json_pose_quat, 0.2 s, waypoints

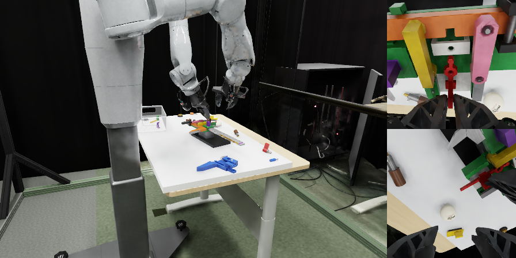R 466 153 152, 2 55 -84, -90 37 23, 39. L 400 181 88, 51 5 -86, -11 99 -1, 4. Camera -75 -883 422, 33 89 -32, 94 -35 0
{"right": {"position": [0.466, 0.153, 0.152], "rotation": [0.159, -0.507, 0.813, 0.239], "gripper": 0.039}, "left": {"position": [0.400, 0.181, 0.088], "rotation": [0.264, -0.053, 0.963, 0.010], "gripper": 0.004}}

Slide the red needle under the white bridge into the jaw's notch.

{"right": {"position": [0.466, 0.153, 0.151], "gripper": 0.040}, "left": {"position": [0.397, 0.182, 0.085], "rotation": [0.264, -0.065, 0.962, 0.014], "gripper": 0.000}}
